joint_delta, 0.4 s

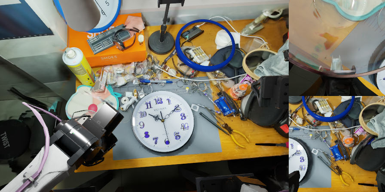R joints -14 74 90 -78 -7 -11, 277 -331 311, 48 0 -88, -1 -100 -1, 90. L joints -42 83 61 -69 0 -81, 174 127 129, -1 0 -100, 63 -78 0, 21. Camera 146 -1 760, 27 -2 -96, -8 -100 0

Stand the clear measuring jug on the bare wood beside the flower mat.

L386385415469497327479
